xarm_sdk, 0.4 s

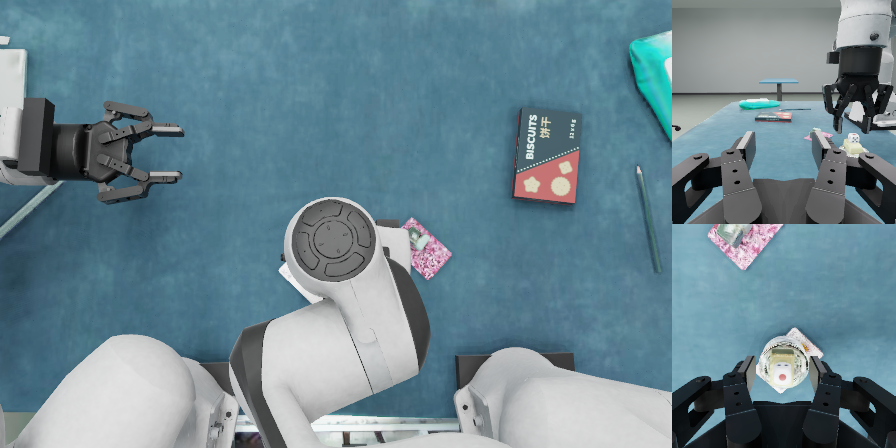R 190 25 86, 1 1 -100, -100 3 -1, 49. L 343 231 139, -3 -100 0, -100 3 0, 50. Camera 129 32 868, 16 -2 -99, -2 -100 2
right.set_servo_cartesian([190.1, 24.8, 86.2, -179.6, 0.3, -91.8])
right.set_gripper_position(488)
left.set_servo_cartesian([343.2, 231.2, 138.7, 170.8, -89.8, -82.4])
left.set_gripper_position(502)

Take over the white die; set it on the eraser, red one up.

right.set_servo_cartesian([206.5, 22.0, 140.0, -179.7, 0.2, -91.8])
right.set_gripper_position(497)
left.set_servo_cartesian([343.2, 231.2, 138.7, 201.0, -89.8, -112.7])
left.set_gripper_position(501)
